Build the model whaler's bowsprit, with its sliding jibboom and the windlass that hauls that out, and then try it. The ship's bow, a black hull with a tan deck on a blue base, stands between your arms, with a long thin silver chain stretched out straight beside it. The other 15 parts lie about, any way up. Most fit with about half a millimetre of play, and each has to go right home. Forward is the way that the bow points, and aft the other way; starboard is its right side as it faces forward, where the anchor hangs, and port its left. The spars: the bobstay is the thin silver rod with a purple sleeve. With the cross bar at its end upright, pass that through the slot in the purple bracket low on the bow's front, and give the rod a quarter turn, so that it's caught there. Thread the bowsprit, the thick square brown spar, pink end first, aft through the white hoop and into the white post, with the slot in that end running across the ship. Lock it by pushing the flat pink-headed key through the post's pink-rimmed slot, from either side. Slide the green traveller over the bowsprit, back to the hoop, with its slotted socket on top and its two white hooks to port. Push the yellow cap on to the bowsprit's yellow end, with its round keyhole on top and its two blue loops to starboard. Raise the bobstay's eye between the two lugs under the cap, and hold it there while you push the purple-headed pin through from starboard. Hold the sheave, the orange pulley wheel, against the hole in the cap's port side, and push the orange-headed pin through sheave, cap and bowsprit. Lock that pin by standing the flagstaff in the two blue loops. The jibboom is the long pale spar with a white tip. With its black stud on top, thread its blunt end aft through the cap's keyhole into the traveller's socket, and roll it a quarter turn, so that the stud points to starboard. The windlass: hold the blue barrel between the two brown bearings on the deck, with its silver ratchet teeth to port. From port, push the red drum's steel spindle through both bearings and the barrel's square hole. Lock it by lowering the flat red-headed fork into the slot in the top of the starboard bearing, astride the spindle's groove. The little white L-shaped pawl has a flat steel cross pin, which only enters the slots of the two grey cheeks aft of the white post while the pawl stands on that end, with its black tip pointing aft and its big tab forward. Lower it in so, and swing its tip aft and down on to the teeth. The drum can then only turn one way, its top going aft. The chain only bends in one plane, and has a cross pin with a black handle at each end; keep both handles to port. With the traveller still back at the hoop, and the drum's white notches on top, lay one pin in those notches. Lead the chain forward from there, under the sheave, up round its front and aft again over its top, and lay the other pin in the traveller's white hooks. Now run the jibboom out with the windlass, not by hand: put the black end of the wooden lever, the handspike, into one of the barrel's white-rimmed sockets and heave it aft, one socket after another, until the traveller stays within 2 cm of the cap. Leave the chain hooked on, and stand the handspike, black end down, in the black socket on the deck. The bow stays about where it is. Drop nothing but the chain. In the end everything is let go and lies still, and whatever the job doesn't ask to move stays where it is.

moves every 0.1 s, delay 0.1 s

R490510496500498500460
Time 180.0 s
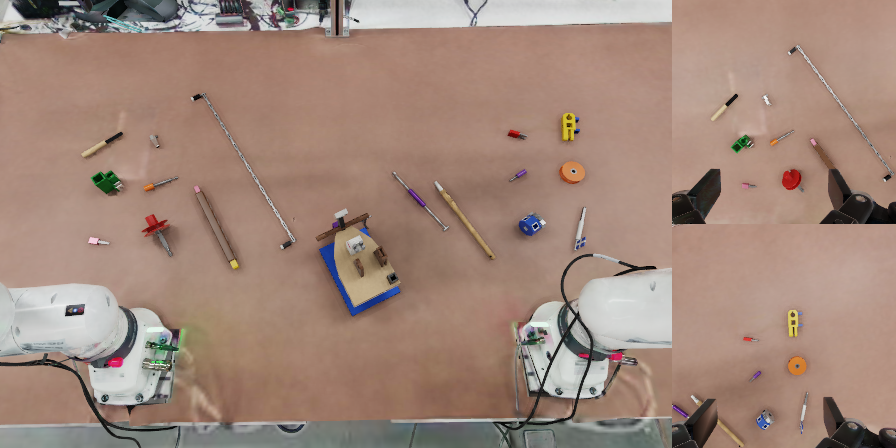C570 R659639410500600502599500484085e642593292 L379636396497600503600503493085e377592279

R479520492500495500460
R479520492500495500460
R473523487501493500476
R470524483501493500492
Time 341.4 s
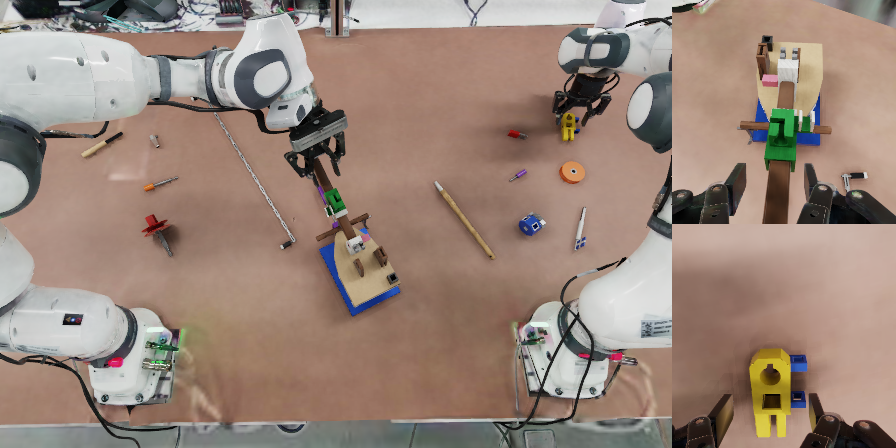C570 R672757423510595472598486487063e643628342 L494705351532583454417501444048e391604306

R503509506 L473470497499488497500
R503509506 L471469496499486497500
R502508505 L469468496499485496500
R501506504 L463467499499484496500
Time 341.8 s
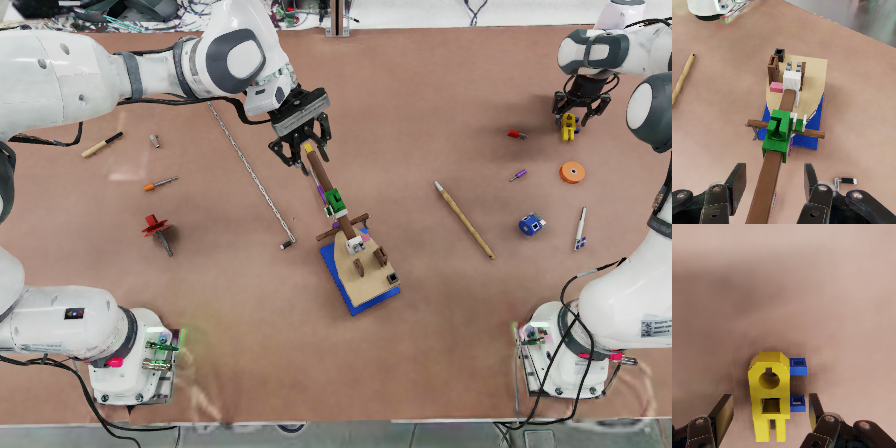C570 R673758423510596472598486487063e643628343 L488697352539581456424502435048e388599298

R500503504 L460467500500483496500
R500500504 L460469501500483497500
R500499505 L458472503500483496500
R499498504 L457474504500482496500
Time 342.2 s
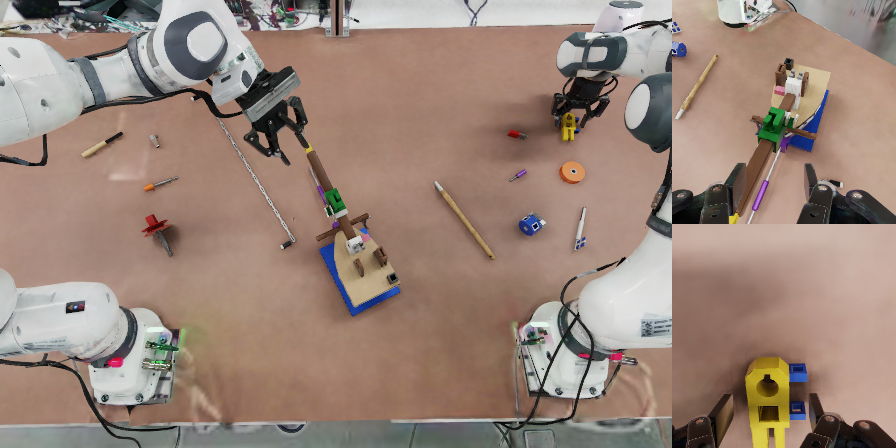C570 R673759424510596473598486487063e644629343 L476686354549578461436502424048e386594284

R499499502 L458476504500482495500
L456480505500482495500
L455483505500482495500
R500500498 L457485505500482495500
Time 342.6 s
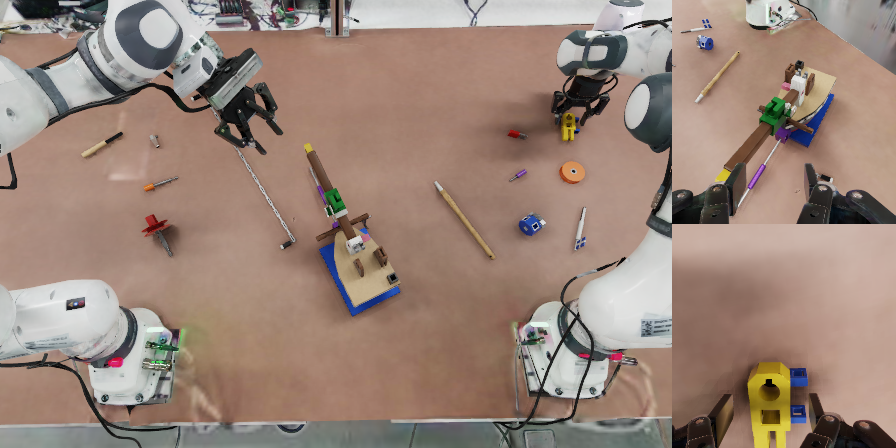C570 R673759425510596473598486487063e644630343 L465681357556575467447502415048e386592274

R500500498 L456489505500482494500
L456492506500482494500
L456494506500482494500
L456495506500482494500
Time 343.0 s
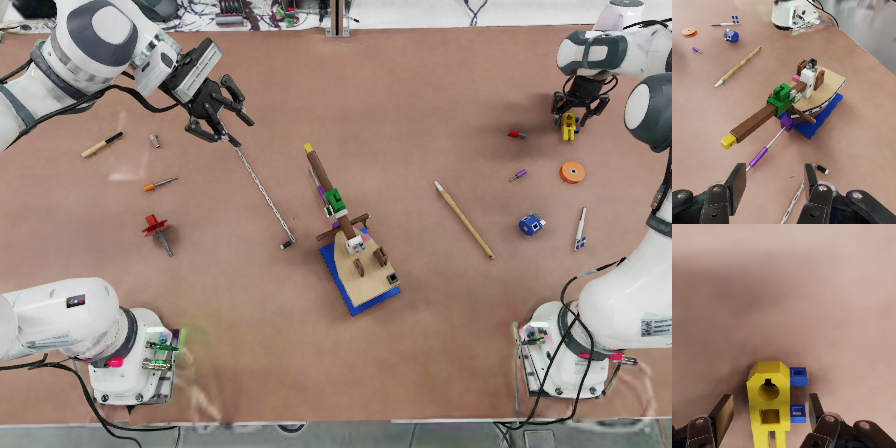C570 R673759424510596473598486487063e644630343 L450679360564573475463501407048e386591266

L456494507500482493500
L458494506500482493500
L457494507500482493500
L459493507501482494500
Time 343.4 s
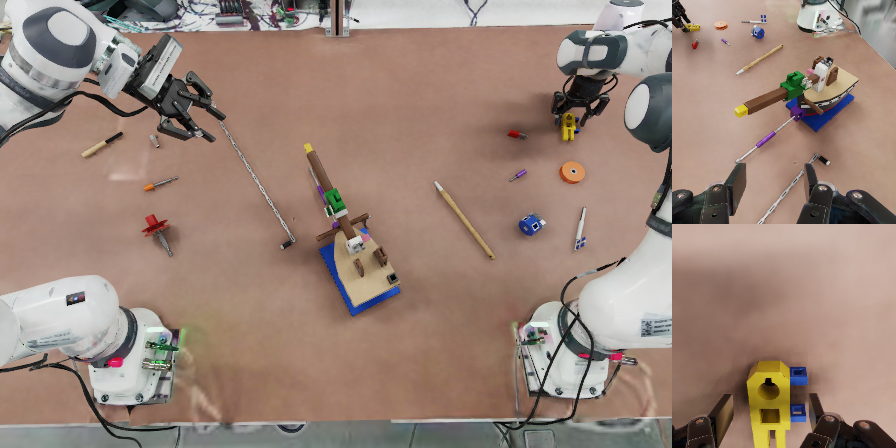C570 R673759424510596473598486487063e644630343 L437679363569570483477500403048e385591263

L463493506501483494500
L473493503501487495500
L479493501501488495500
L483493501502489495500
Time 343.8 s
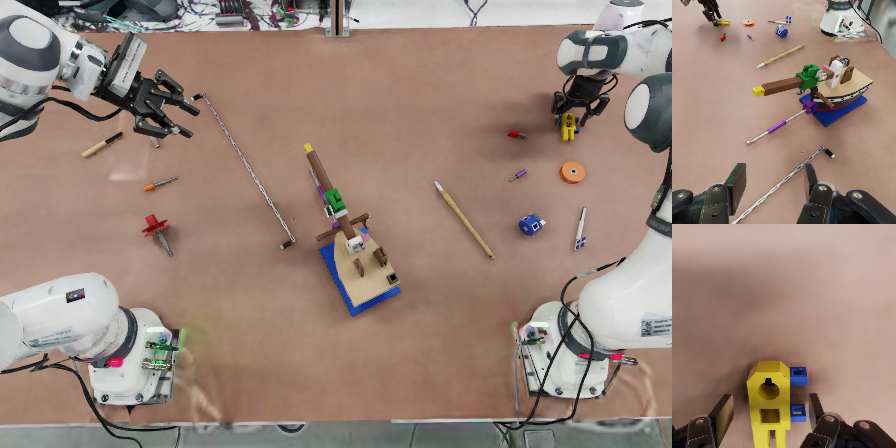C570 R673759424510596473598486487063e644630343 L424679366573568492491498400048e385591260

L485493501502490495500
L486493501502491496500
L489492501502492496500
L491492501502492496500
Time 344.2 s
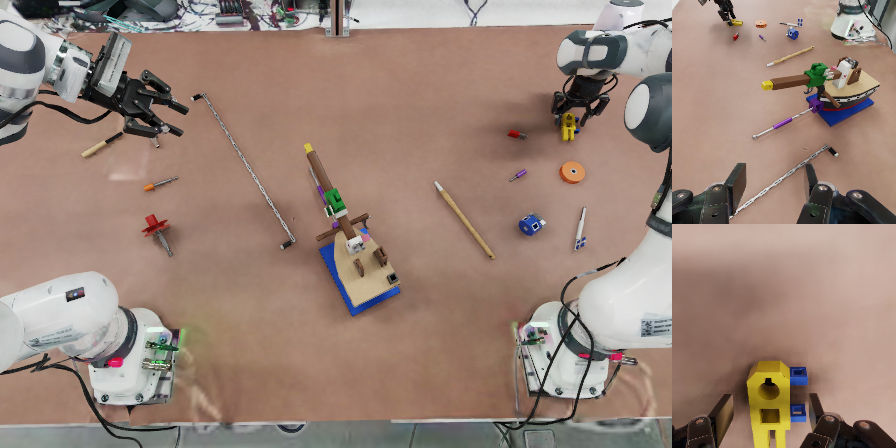C570 R673759424510596473598486487063e644630343 L419679367575566496496498400048e385591260

L493492500502492496500
L493493499502493496500
L492493499502493496500
L495492499502493497500
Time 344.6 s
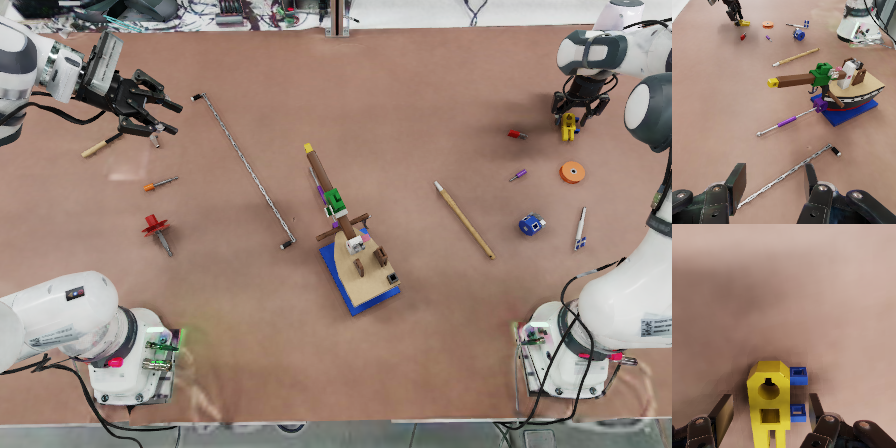C570 R673759424510596473598486487063e644630343 L417679368575566498499498400048e384591260

L497492498502494497500
L500492498502495497500
L502492497502495497500
L502492497502495497500
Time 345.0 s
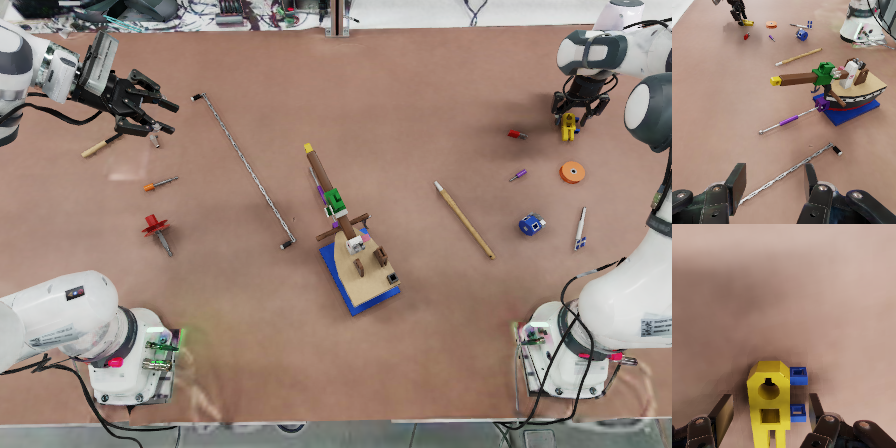C570 R673759424510596473598486487063e644630343 L416679368576565499501497400048e384591259

L502492497502495497500
L500494497502496498500
L499496497502497499500
L499498499
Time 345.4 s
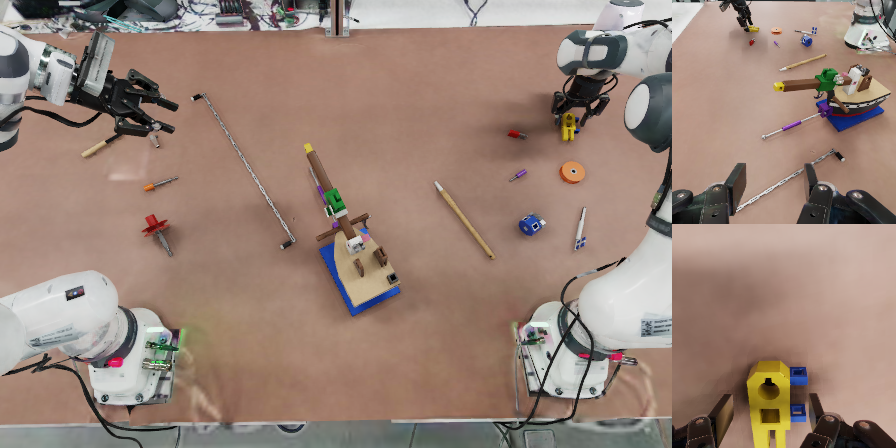C570 R673759424510596473598486487063e644630343 L416677368577563502504499400048e385591257

hold
L500502502
L500502504
L500502504
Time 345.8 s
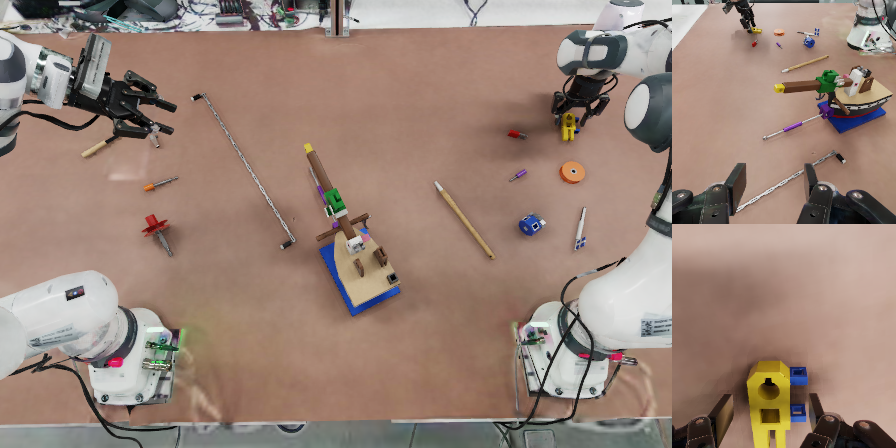C570 R673759424510596473598486487063e644630343 L416677367577563504505500400048e386592255

L500502504
L500502503
L501502503
L501502502
L501502502
R500500500500500500460 L501502502
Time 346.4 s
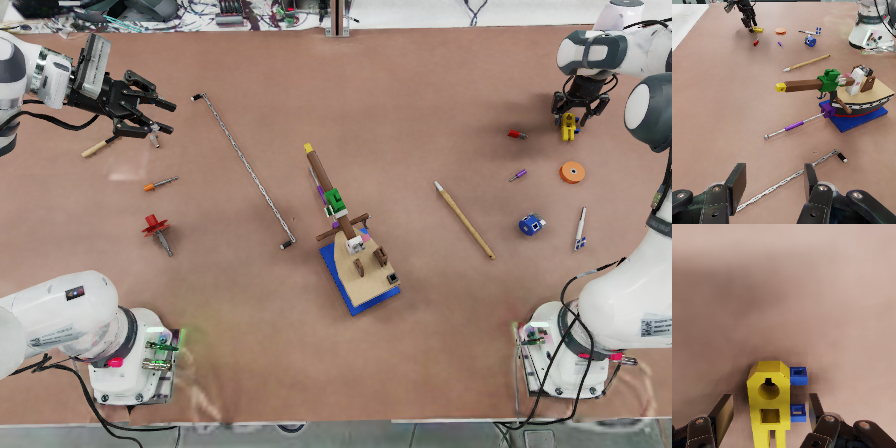C570 R673759424510596473598486487063e644630343 L416677367577564504506500400048e386592255

R500500500500500500460 L501502502
R500500500500500500460 L501501502
R500500500500500500460 L501501502
R500500500500500500468 L501500502
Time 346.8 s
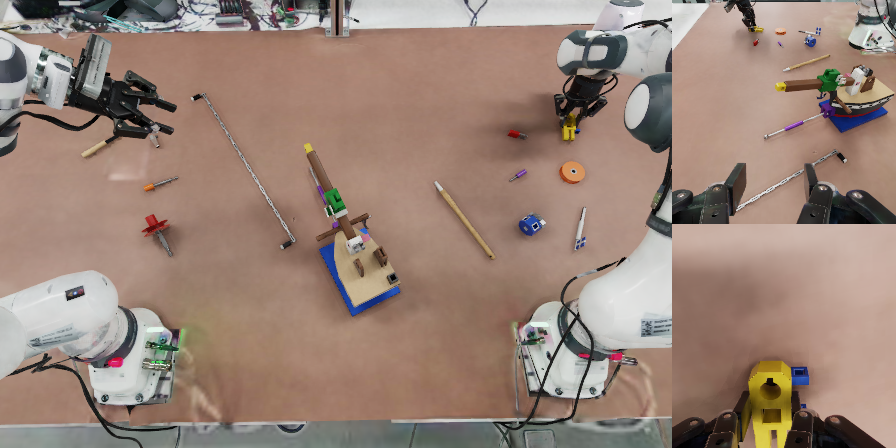C570 R673759424510596473598486487033e644630343 L416677367577563504506499400048e386592255

R500500500500500500468 L502499502
R500500500500500500468 L502498501
L501498501
hold
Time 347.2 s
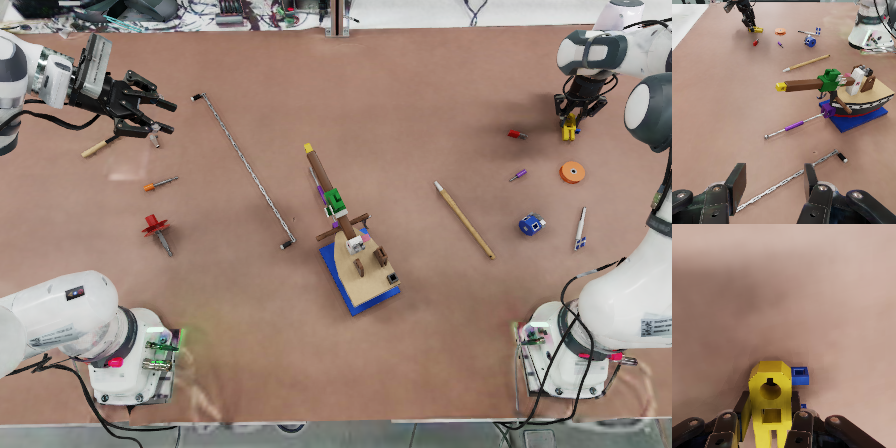C570 R673759424510596473598486487033e644630343 L416677367577563504505500400048e386592256

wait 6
R500491500500503500490
R499483500500506500490
R500480500500513500490
R501480500500520499490
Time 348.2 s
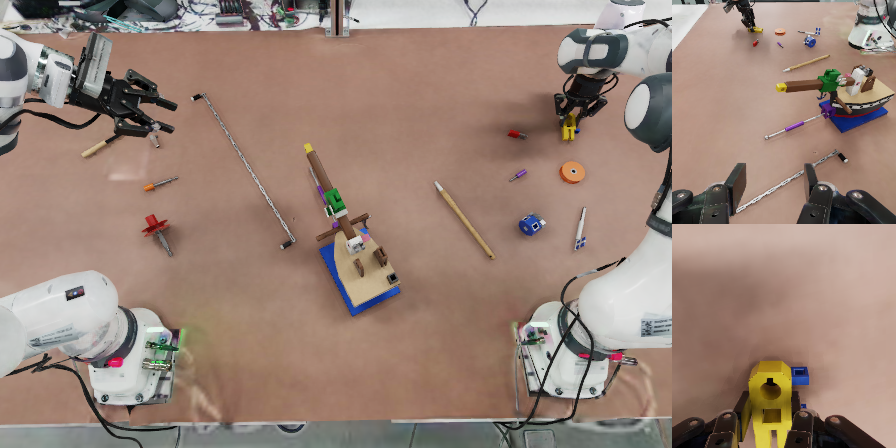C570 R672758424508596472598487483033e644630343 L416677368577563504505500400048e386592256

R502481499500525499490
R502484498500527498490
R503485498500528498490
R503486499500528498490
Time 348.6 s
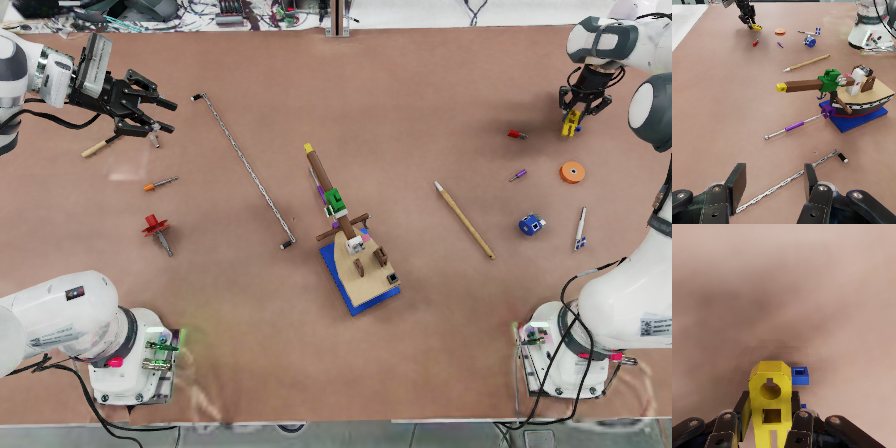C570 R672754424501596471592488463033e645629343 L416677368577563504505500400048e386592256

R503486499500528498490
R504486499500528498490
R505487498499528499490
R507489497499528499490
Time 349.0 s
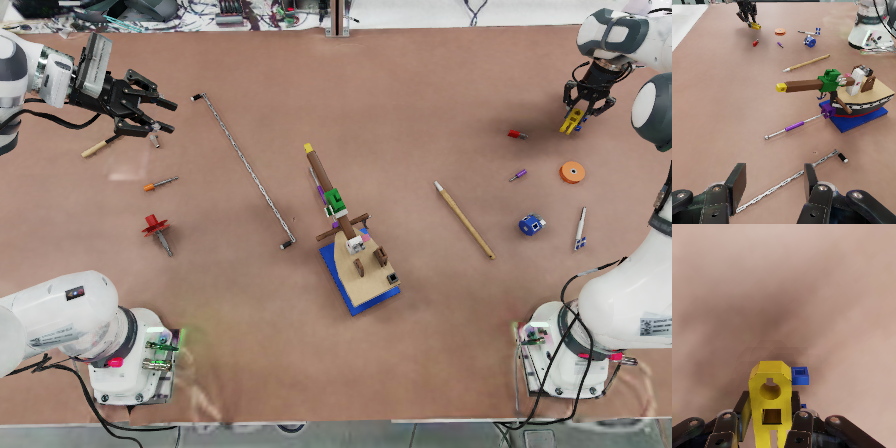C570 R673752424494596472579487440033e646629343 L416677368577563504505500400048e386592256

R508492497499528499490
R508496498499528498490
R506499498499528498490
R504501498499528498490
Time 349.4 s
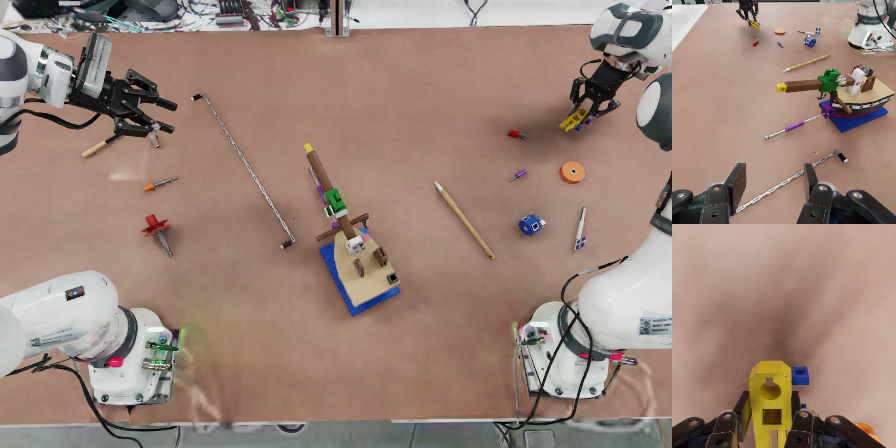C570 R675751424486596474560488421033e648629342 L416677368577563504505500400048e386592256

R503504497499528498490
R503507496499529498490
R503509496500529498490
R503511497500529497490
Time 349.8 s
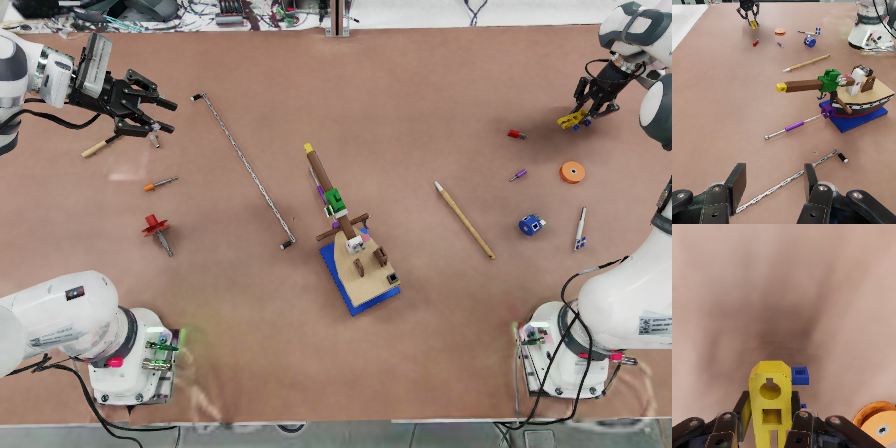C570 R675752425479595478537487408033e649629342 L416677368577563504505500400048e386592256

R503512496500527497490
R503511496500524497490
R503509496500518497490
R504508496500512498490
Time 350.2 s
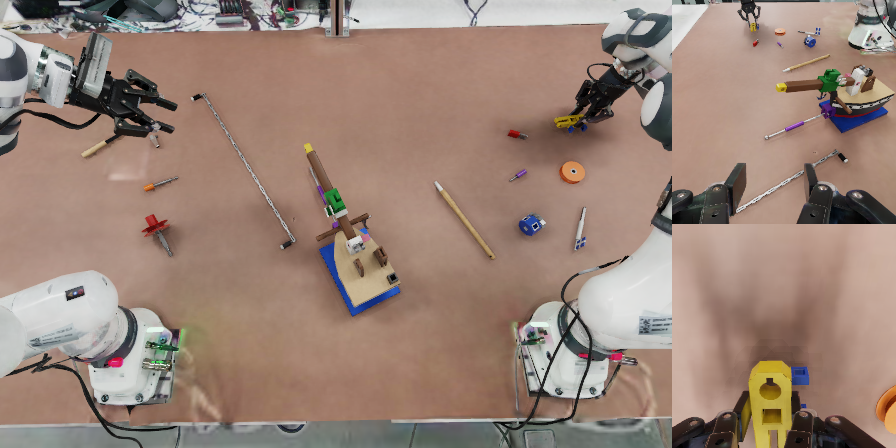C570 R675755425474595483514487402033e650629342 L416677368577563504505500400048e386592256

R503508496500507498490
R504509497500505498490
R504510498500504497490
R504509498500504497490
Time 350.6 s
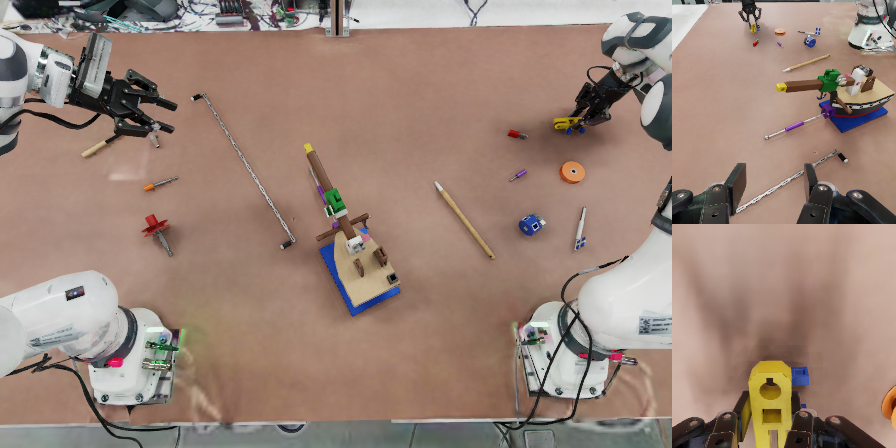C570 R675757424473595484509486401033e650629342 L416677368577563504505500400048e386592256

R504507499500504497490
R503504499500504497490
R503503499500504498490
R503502499500504498490
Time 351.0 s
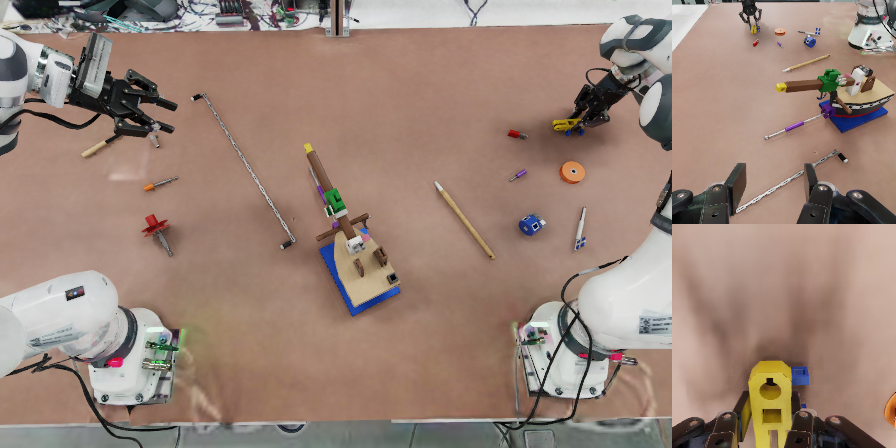C570 R675759424474595484509486401033e650630343 L416677368577563504505500400048e386592256

R503502499500503498490
R503502499500503498490
R502501498
R501501498
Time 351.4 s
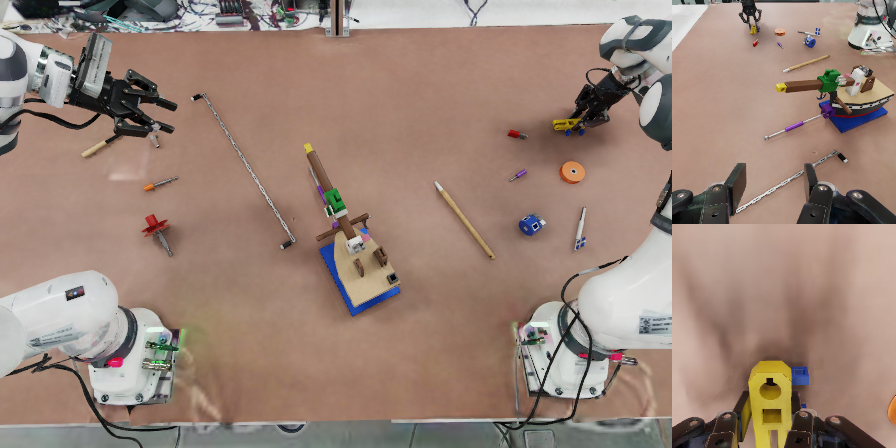C570 R675759424474595485506486401033e650630343 L416677368577563504505500400048e386592256

R501500498
R501500498
R500500498
R500500498
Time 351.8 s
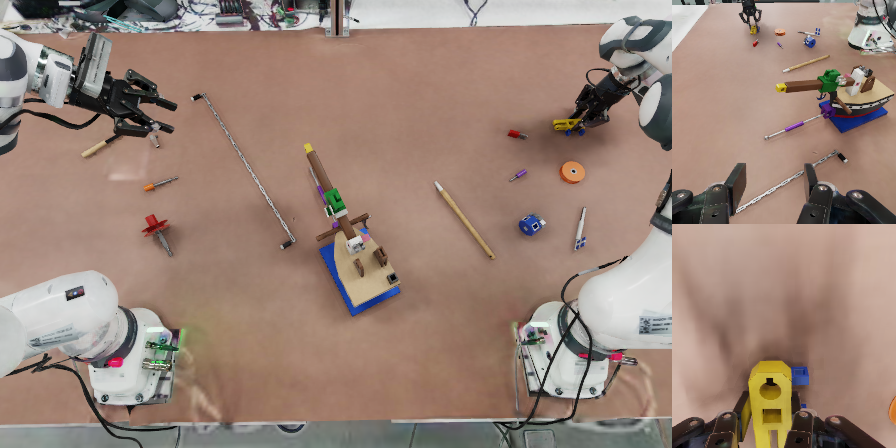C570 R676759424475596485505486401033e650630343 L416677368577563504505500400048e386592256

R500500498
R500500498
R500500498
R500500498
R500500498
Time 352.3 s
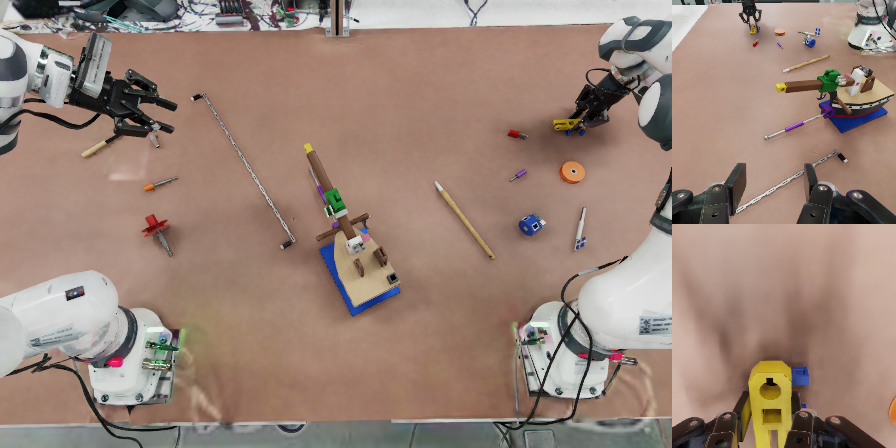C570 R676759424475596485505486401033e649630343 L416677368577563504505500400048e386592256

R500500498500499500522
R500500499500499500522
R499500499500499500522
R499499500500499500515
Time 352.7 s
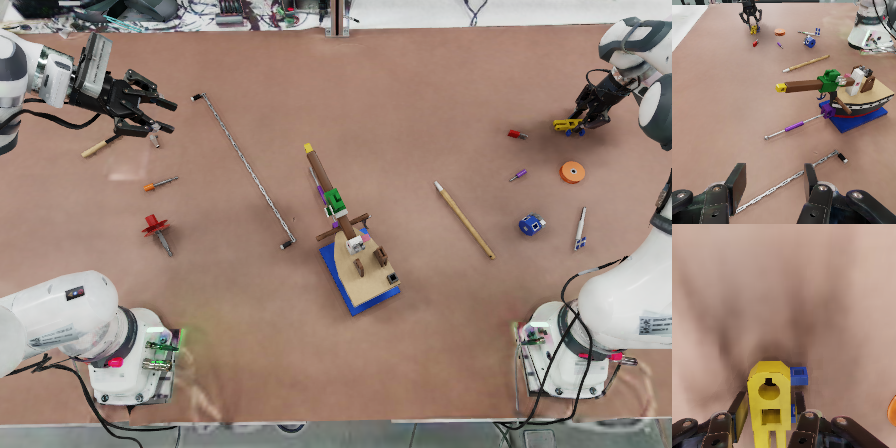C570 R676759424475596485505486401046e649629343 L416677368577563504505500400048e386592256

R500497503
R500496504
R500496504
R500496503
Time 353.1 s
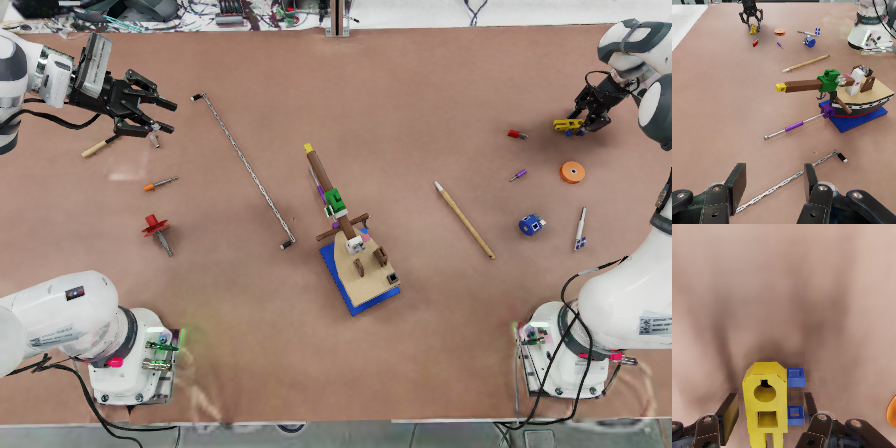C570 R675760423475596485505486401055e649629342 L416677368577563504505500400048e386592256

R501497503
R501499502
hold
hold
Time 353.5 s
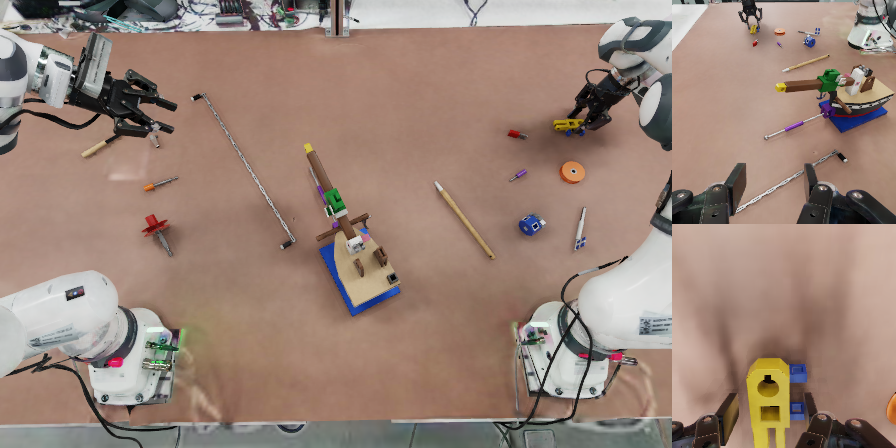C570 R675759424475596486505487401055e649629342 L416677368577563504505500400048e386592256

hold
hold
hold
hold
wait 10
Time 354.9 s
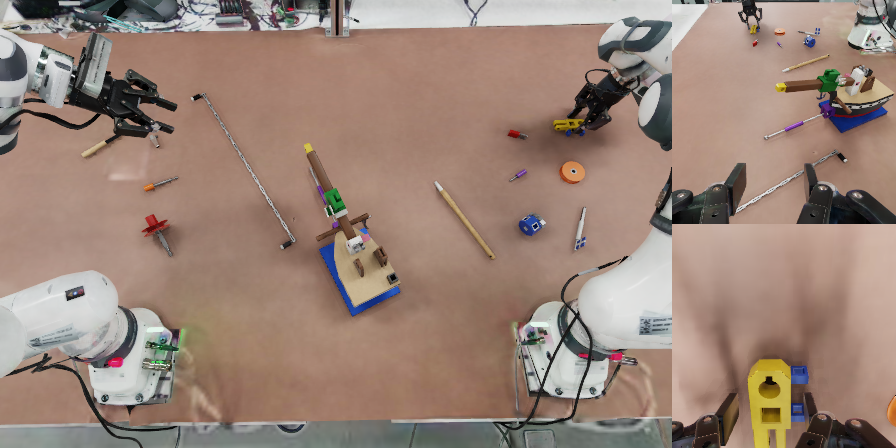C570 R675759424475596485506486401055e649629343 L416677367577563504505500400048e386592256

hold
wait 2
R503485502
R507472504
R508465505500502507500
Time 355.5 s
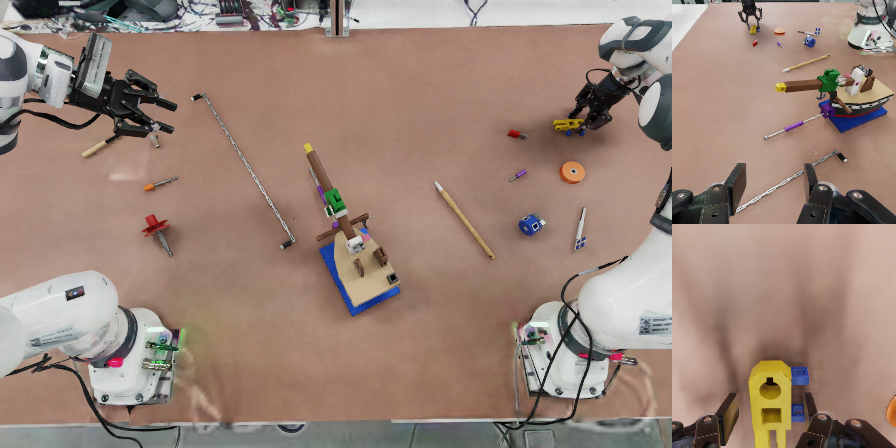C570 R676758424475596485506486401055e650630342 L416677367577563504505500400048e386592256

R507462504500503514500
R507466503500504520500
R506471505502505525500
R506481507503505526508
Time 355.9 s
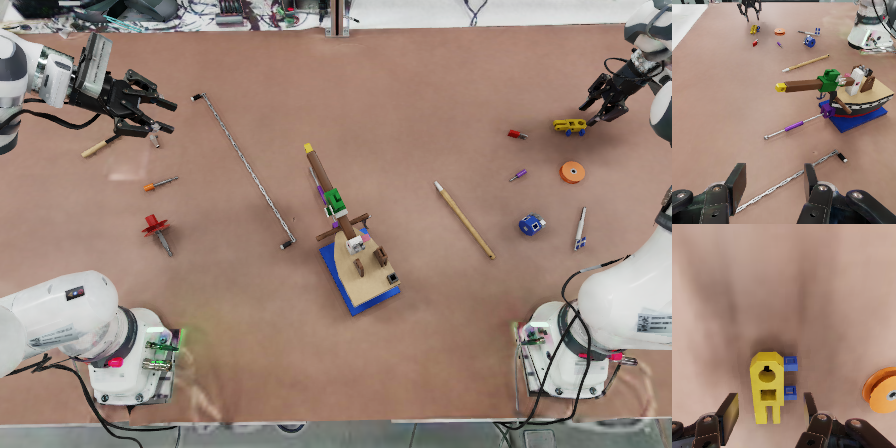C570 R679748424465592482506484402055e655630342 L416677367577563504505500400048e386592256

R507492510503505524508
R506500512502504520508
R500504513502502513500
R498505514502502512500
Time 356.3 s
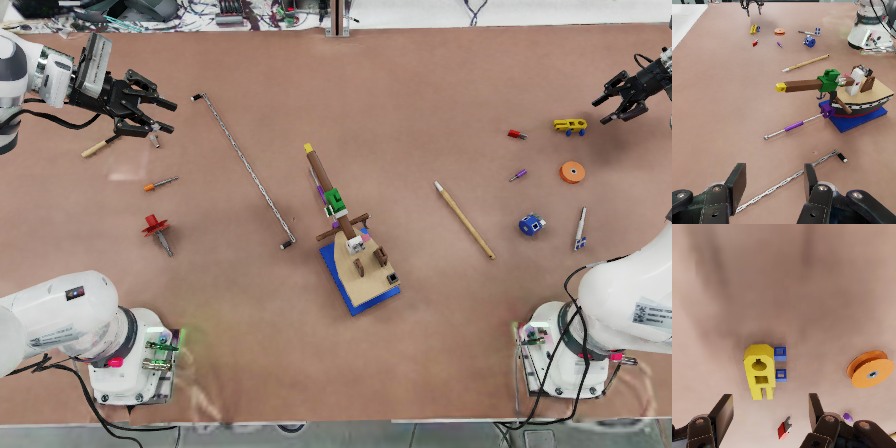C570 R684744423445582484505484401063e666635341 L416677367577563504505500400048e386592256

R496503514502502512500
R497500513503502513500
R502499513503503514500
R502499512503503512500
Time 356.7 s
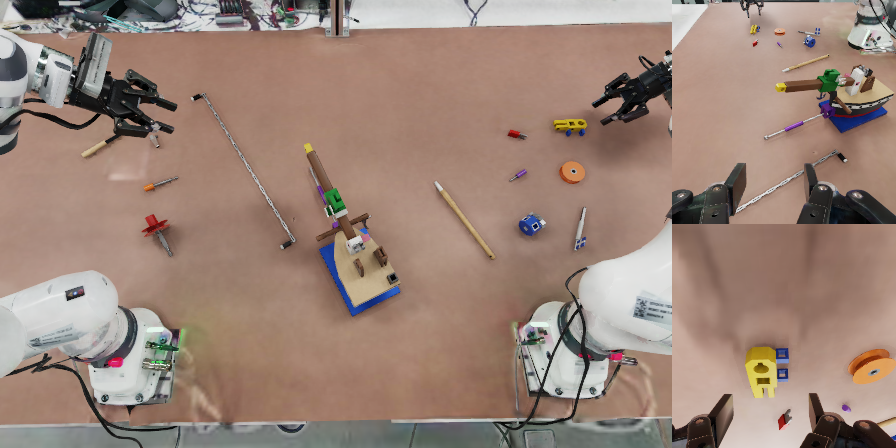C570 R685745423437576483506483402063e671642343 L416677367577563504505500400048e386592256

R501500512503503509500
R497500512503502505500
R493499512503501504500
R491497512503501503500
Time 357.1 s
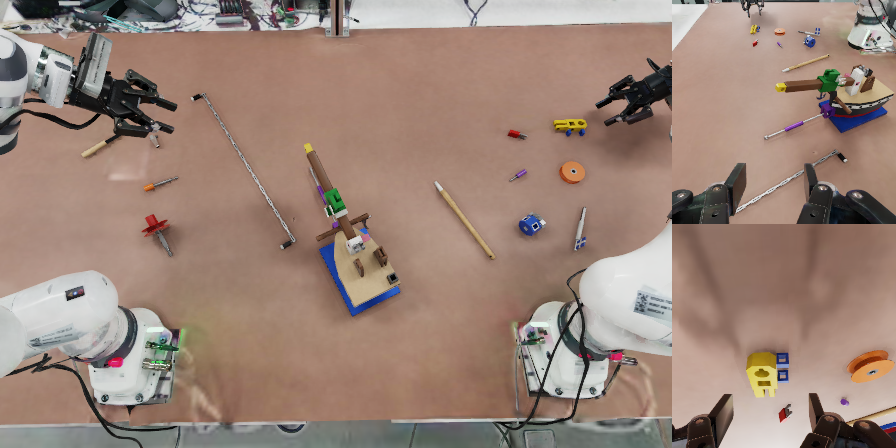C570 R687746423432571484506484402063e676648343 L416677367577563504505500400048e386592256

R491496511503501503500
R494498508502501502500
R497500504
R499501502
